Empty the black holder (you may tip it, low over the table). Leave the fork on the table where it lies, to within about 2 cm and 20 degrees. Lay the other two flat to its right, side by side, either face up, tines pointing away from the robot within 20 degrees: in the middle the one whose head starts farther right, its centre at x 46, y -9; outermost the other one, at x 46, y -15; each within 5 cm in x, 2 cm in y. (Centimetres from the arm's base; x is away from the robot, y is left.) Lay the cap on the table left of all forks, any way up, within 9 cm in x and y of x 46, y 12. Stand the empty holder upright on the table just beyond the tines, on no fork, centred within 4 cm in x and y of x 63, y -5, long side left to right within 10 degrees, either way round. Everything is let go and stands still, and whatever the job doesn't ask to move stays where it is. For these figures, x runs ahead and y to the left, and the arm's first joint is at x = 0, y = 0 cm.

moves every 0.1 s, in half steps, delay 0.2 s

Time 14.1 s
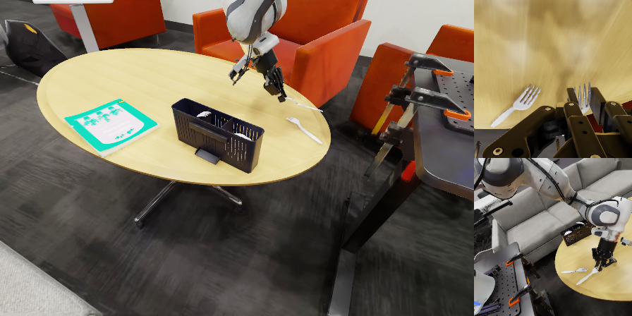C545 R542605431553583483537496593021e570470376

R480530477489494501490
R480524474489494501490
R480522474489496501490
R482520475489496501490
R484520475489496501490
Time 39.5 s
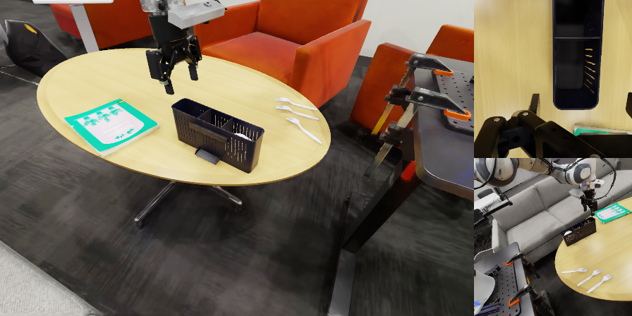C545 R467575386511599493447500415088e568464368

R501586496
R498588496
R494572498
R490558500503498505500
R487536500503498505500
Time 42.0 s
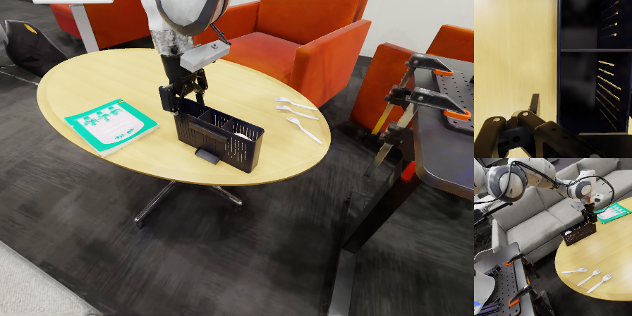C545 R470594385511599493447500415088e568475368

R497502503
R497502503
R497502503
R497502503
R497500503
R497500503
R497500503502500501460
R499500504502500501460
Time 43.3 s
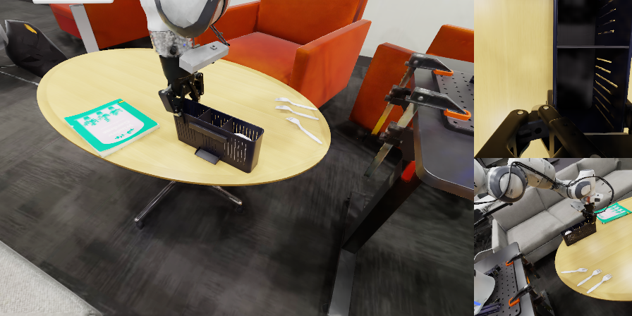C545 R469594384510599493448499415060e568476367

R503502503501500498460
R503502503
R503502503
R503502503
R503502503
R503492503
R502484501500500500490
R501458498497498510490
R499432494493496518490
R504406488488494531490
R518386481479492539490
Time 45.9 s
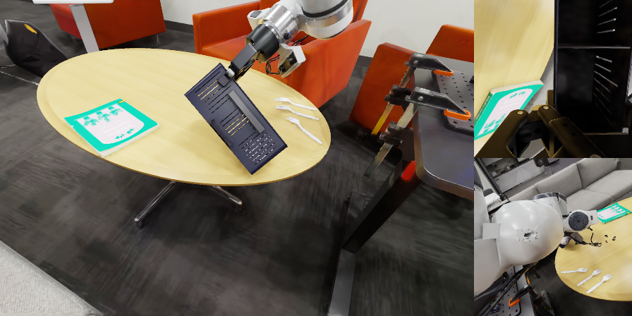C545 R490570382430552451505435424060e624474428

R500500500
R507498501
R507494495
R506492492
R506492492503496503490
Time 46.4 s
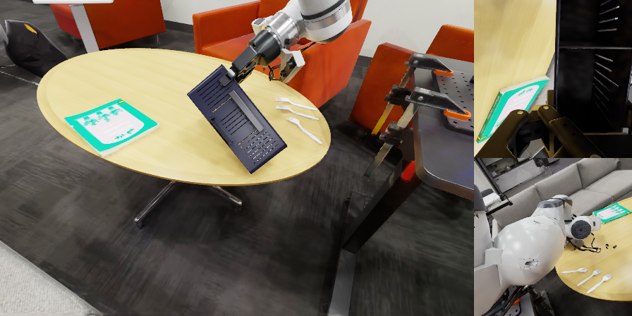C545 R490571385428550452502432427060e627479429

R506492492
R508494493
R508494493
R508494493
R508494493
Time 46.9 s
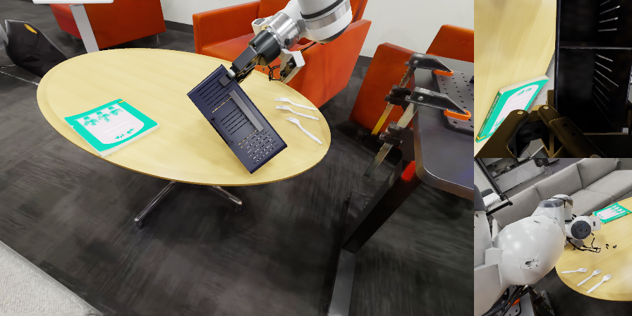C545 R490571384428550451503432427060e627479429

R507494495
R507494495
R508494496
R508494496
R508484496
R508474496
R508456496
R508436496
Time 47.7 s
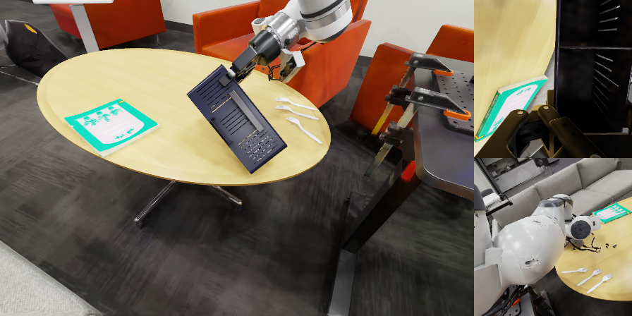C545 R490571384428549451504432426060e627479429

R510428498
R511426496
R513442493
R515458491
R515468491498502493490
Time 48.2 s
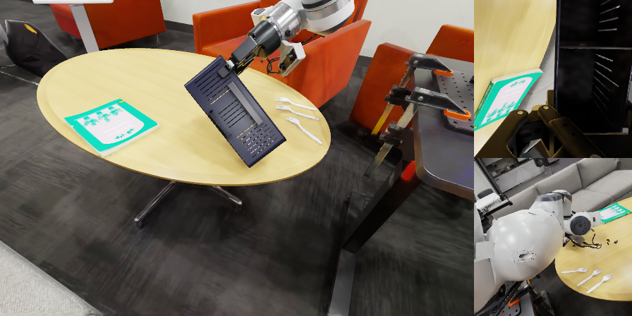C545 R489564385427549451506434425060e628476429

R515472491497502495490
R513474493497502495490
R512474494497502495490
R512474494497502495490
R511474493497502495490
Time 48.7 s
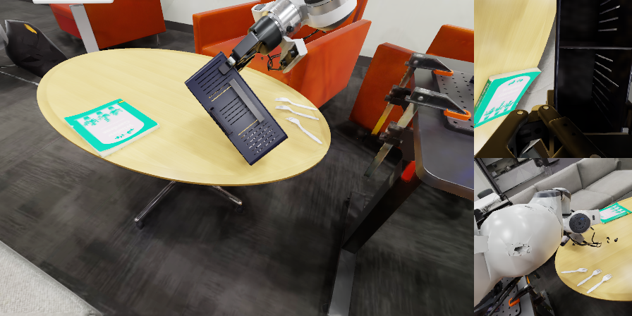C545 R489564384428549451506434425060e628473429

R511474493497502495490
R511474493497502495490
R511474493497502495490
R511474493497502495490
R511476496497504495490
R508482499497504495490
R506490499
R503496500
hold
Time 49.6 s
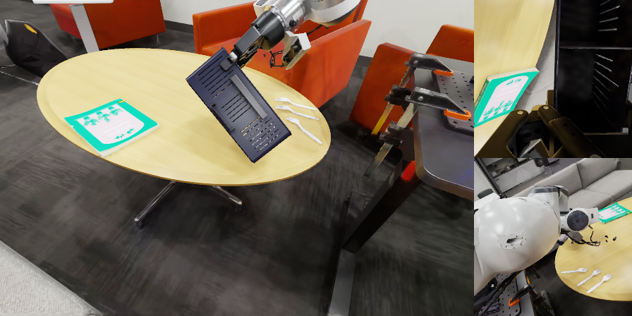C545 R490561384428550451505434425060e629471430

hold
hold
Re490484497
Re478466492
R497498500e462446487
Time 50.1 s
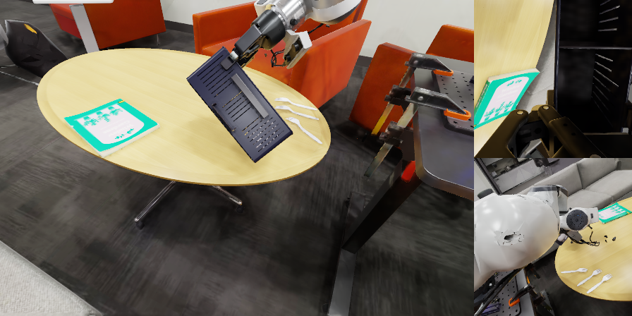C545 R491561384428550451503433426060e628469430

R493496499506494502490e448428479
R487496500507492503490e436418472
R479494504508492506490e429414464
R477492507508494506490e428412458
R477496510508494506490e428414452
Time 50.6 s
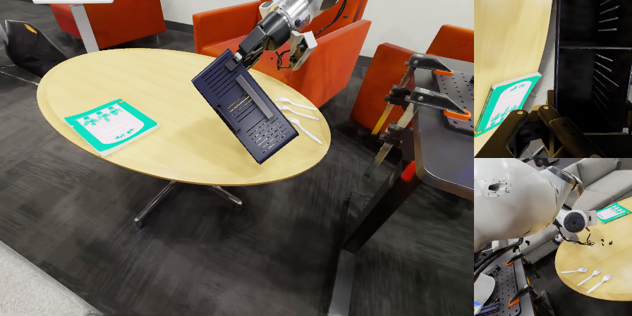C545 R494561382428550451500430428060e623460427

R477498512508494506490e429416448
R478498511508494506490e429418441
R478496511508494506490e430422437
R480494509508496506490e439434441
R480492509507496508490
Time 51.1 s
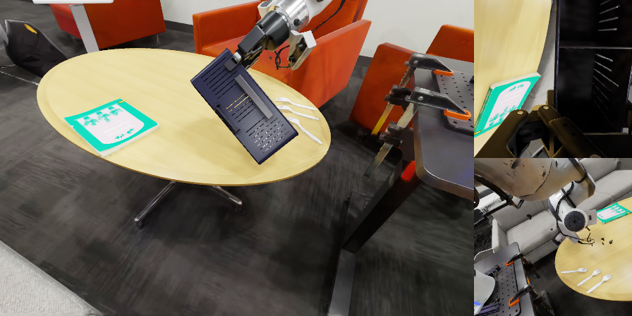C545 R493561383429551451500431428060e614447421

R481492508505496507490
R482494506504496508490
R485500506502496507490
R486502504502496507490
R486502502502496507490
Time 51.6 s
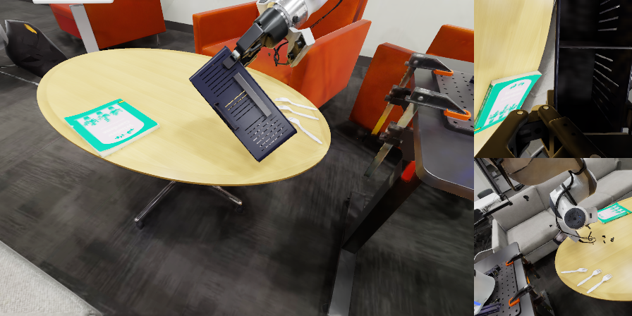C545 R492560383429552452501432426060e609440415

R484502500502496507490
R483500499502496507490
R483500499502496507490
R484500500502496507490
R484500500502496507490
R484500500502496507490
R484500500502496507490
R484500500502496507490
R486500502501496506490
R489502501
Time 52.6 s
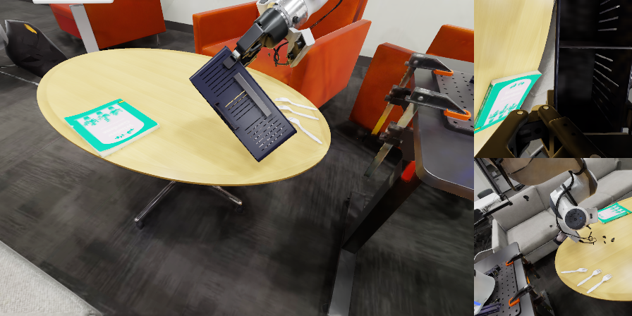C545 R492560384429551452501432426060e609440415

R494502501
hold
hold
hold
hold
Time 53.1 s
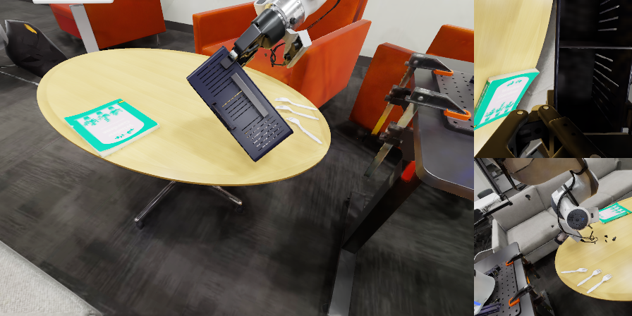C545 R491560384429550451504433426060e608440414

R500502500500500503490
R504502498498498512490
R508502499496498517490
R517502498492498529490
R525502497488498537490
R533504493484498546490
R539504493480498553490
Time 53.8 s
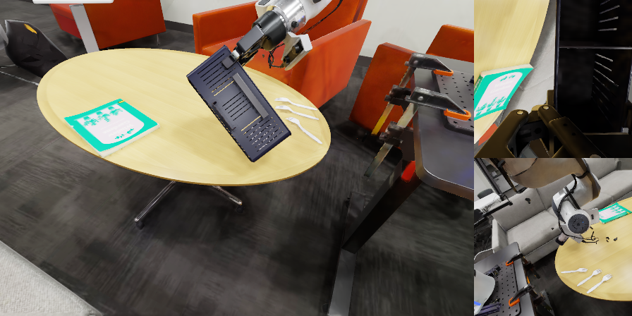C545 R491560384426544449511434426060e609442416

R540504491479498558490
R543504488480496561490
R541498487481494559490
R537492492481494559490
R532492495483496556490
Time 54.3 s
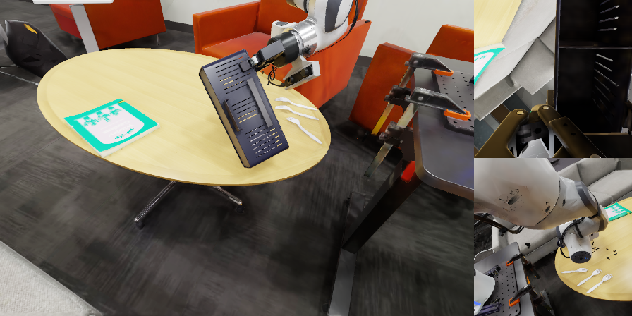C545 R500561383419515443535434433060e619454425

R530494498483498553490
R527498501485498547490
R526500503485498544490
R520500503488500537490
R515500504489500532490e507572498
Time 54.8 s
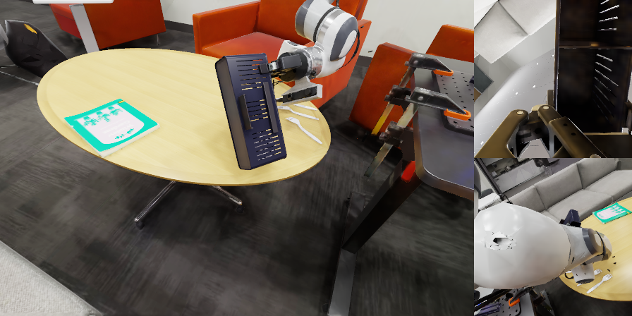C545 R508560383422486439556442441060e627470429

R509498502493500525490e498552496
R505498497495500519490
R499500492497498513490
R496498486497498510490
R497498485498498509490
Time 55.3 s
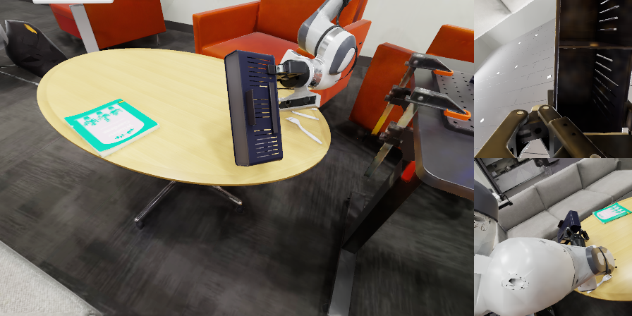C545 R512560385424473441563448443060e628478429

R497500485498498506490
R498500486498498506490
R498500486498498506490
R498500486498498506490
R498500486498498506490
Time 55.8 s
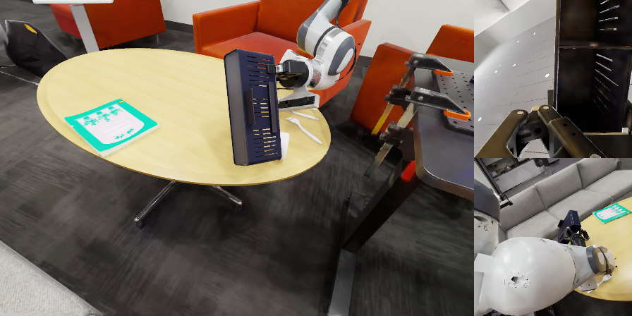C545 R511560385425472441564449443060e627478429

R498500486498498506490
R499502489498498506490
R495502493
R494500498
R494498501
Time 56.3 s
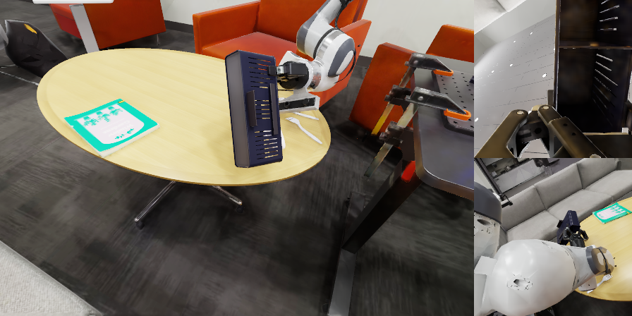C545 R512560383426470440566449444060e627479429

R496496502
R496494502
R497494500
R497494500
hold
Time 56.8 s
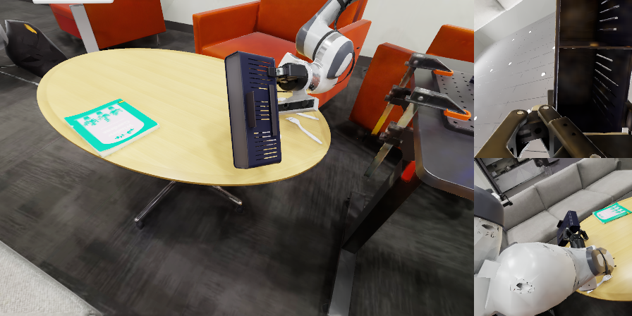C545 R511561383426470440566450444060e627481429

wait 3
R497498497
R491498495
R476496491
R462494487
R434494496503504493490e450480488
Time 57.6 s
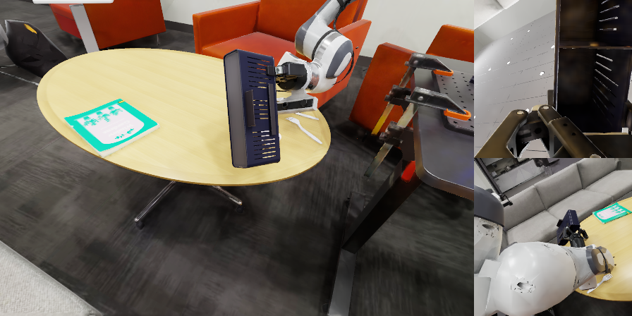C545 R510559383427468440567450445060e626481428

R411496503504504485490e434468483
R386494521510506472490
R373490534514506460490
R366482552517508444490
R366476562520510434490
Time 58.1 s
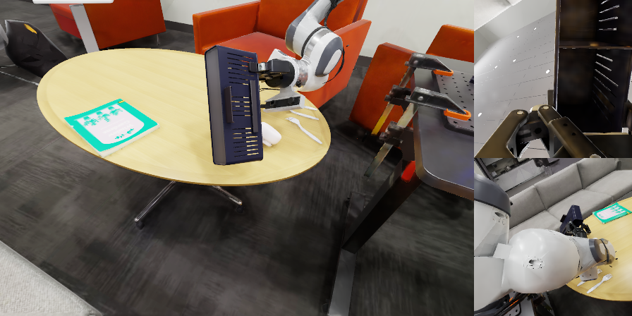C545 R498558383423472443563448442060e620480427

R375476564520512427490
R384478558523514421490
R406484547522516418490
R423488538522518418490
R453492527521520419490
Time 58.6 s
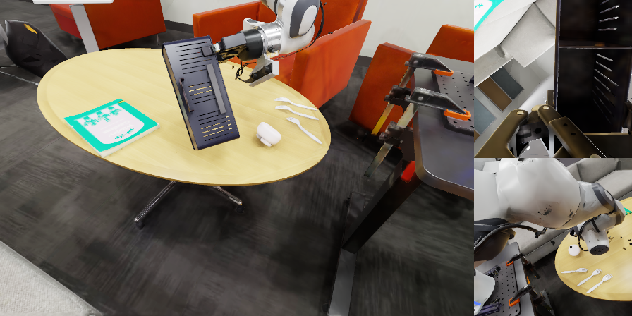C545 R471556396415513449532437430060e606461419

R477498522521522419490
R498504519523522421490
R509504520524524419490
R516500525525526420490
R517496529525526428490
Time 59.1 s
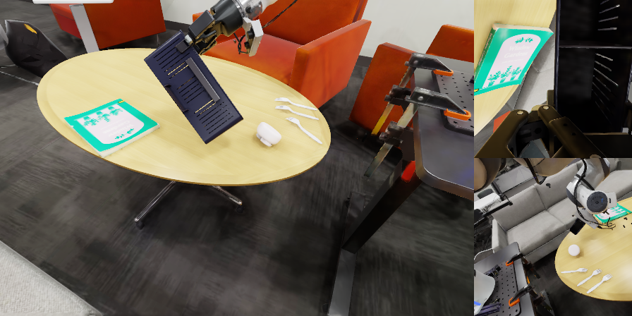C545 R464557397426553459500438421060e592445404

R516486531522524443490
R522484540524528445490
R528484545522528441490
R541488558523536433490
R544484563524542432490
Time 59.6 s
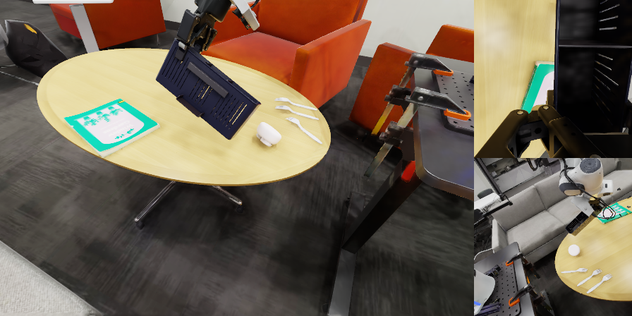C545 R467561398453584474470456415060e581436381

R547480569520554437490
R549480573518562443490
R552486582512572453490
R557492589510578462490
R559492593506582474490
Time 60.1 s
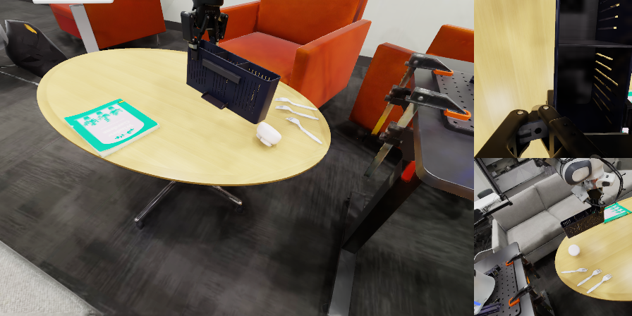C545 R480561408493599492433489426060e575436365

R561490593504584485490
R564490590502586494490
R566492584500588500490
R573504579499590504490
R576514578501590506490
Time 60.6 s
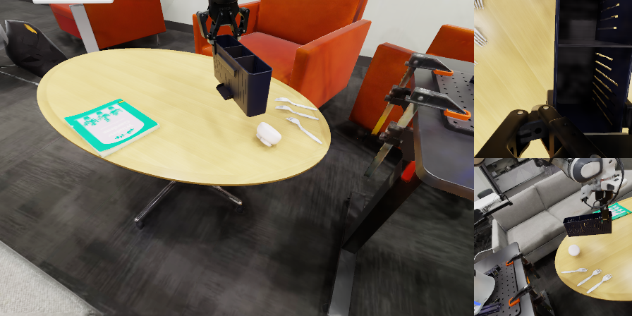C545 R493563423504600495408502461060e574438365

R572528576502588507490
R568536575502586507490
R561544572504578508490
R555550572504572508490
R546550567504560508490
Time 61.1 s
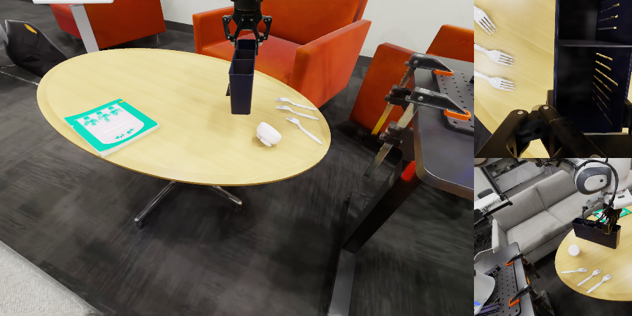C545 R511572437503600493401504515060e575439369

R540550562504550508490
R529546557505536509490
R520544549505528509490
R506538538505520509490
R493534531502514510490
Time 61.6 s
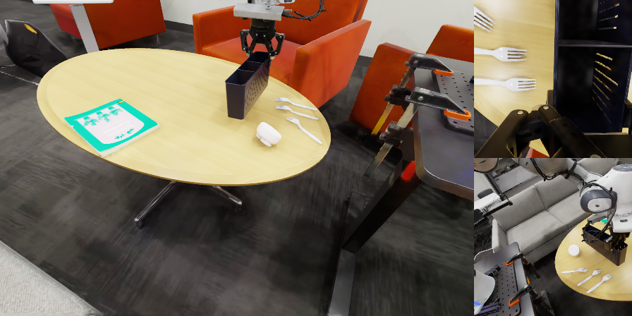C545 R521583446502600493407504537060e574445374

R483526525502512510490
R476522524504510511490
R473514524504510511490
R471510523504508511490
R471504523504508511490
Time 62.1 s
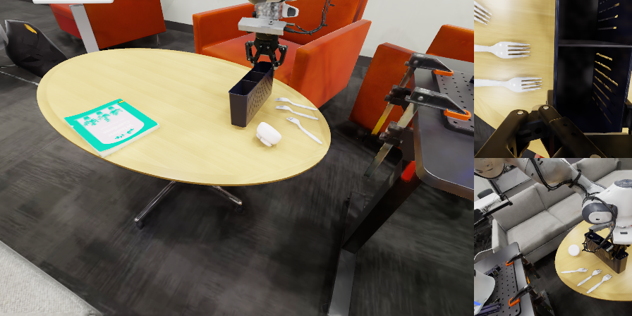C545 R525592448502600493409505541060e573450376

R474498523504508511490
R474496523504508511490
R475496521504508511490
R475496521504508511490
R475496521504508511490
R475496521504508511490
R475496521504508511490
R482496519504508508490
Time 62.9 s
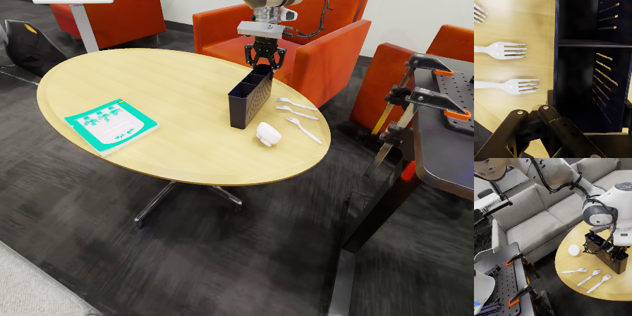C545 R524594448502600493409504541060e573452377

R489496514501504506490
R495496506
R496494502
R497494500
R498494499
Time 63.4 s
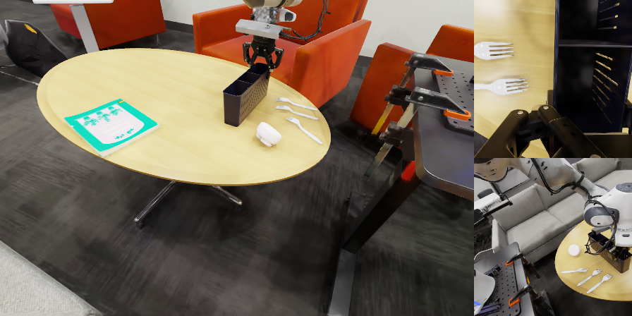C545 R522594450498600495410500544060e573453378

R498494499
R498494499
R498494499
R498494499
R498494499
R500494500
R500496500
R500496500
R500496500
R500496500
R501496498
R503496500
R503496500
R503496500
R503496500
R503496500500500500528
R503496500500500500528
R503496500500500500528
R503496500500500500521
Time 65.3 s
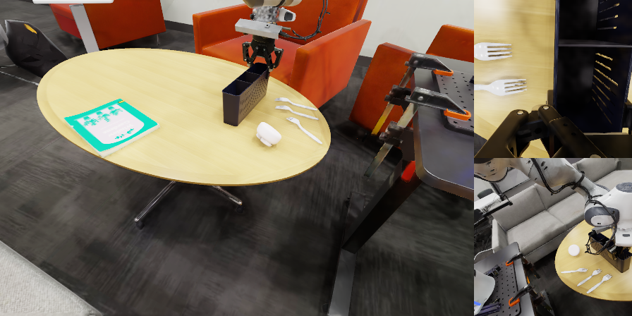C545 R521594450497600495410500544064e573453378

R503496500500500500511
R503496500
R503496500
R503496500
R503496500
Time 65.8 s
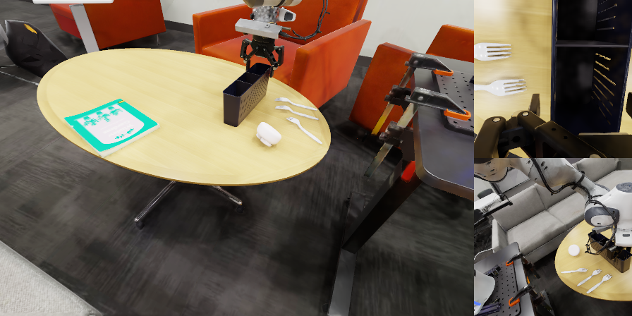C545 R521594451497600495410499544088e573453378

R504498498
R504498498
R504500495
R504500495
R505484497
R505470497
R505438497
R509412492
R511392486
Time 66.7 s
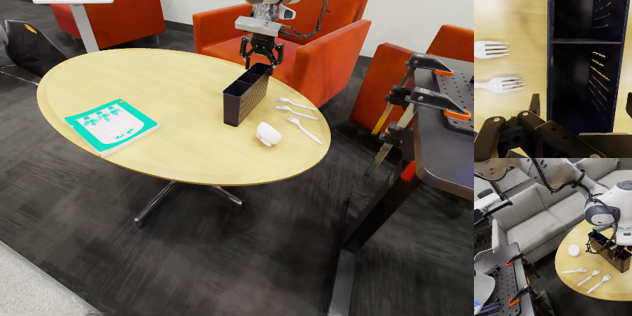C545 R520591452496600495410498545088e573451378

R516382480497498495500
R519392477498498493500
R522406476498498493500
R524434476498500493500
R525458479498500490500
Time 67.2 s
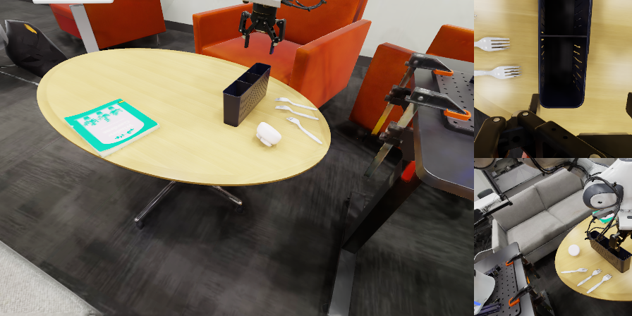C545 R518573453493600496410496544088e576441375

R523480480498502490500
R521492483499502489500
R520498485500502490500
R517500485500502490500
R516498487499502492500
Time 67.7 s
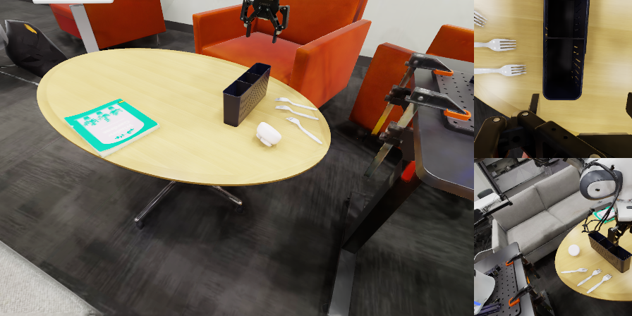C545 R519566452493600495410496544088e578435373

R514498488499502492500
R514496488501502493500
R514496488501502493500
R513496490501502493500
R513496490501502493500
R513496490501502493500
R513496490501502493500
R513496490501502493500
R510496490501502493500
R508496491499502494500
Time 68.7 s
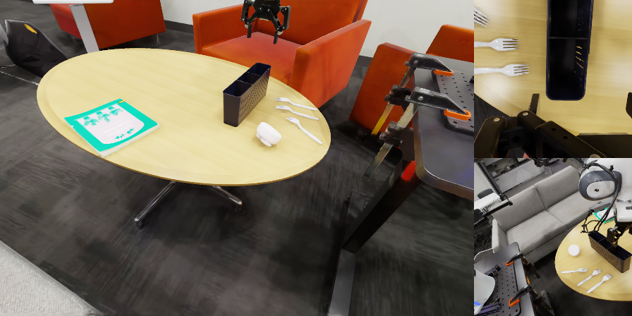C545 R521566452495600495410497543088e578435373

R502498494
hold
hold
hold
hold
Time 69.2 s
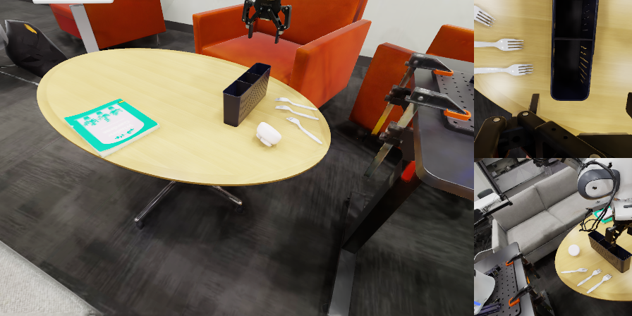C545 R521566451497600495410499544088e578434372

hold
hold
hold
hold
hold
hold
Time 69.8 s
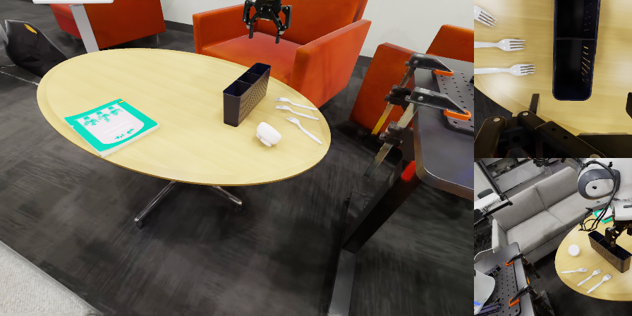C545 R522566450497600495410500544088e578434372

hold
hold
hold
hold
hold
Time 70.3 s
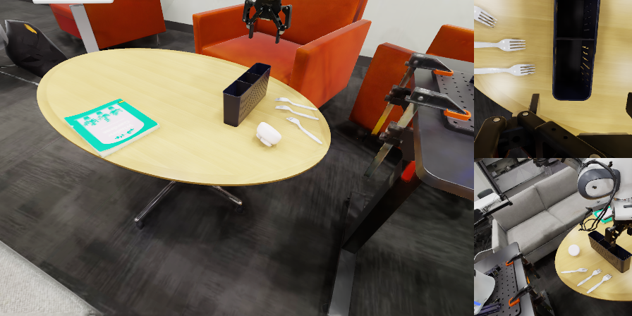C545 R522566450497600495410500544088e578434372

done
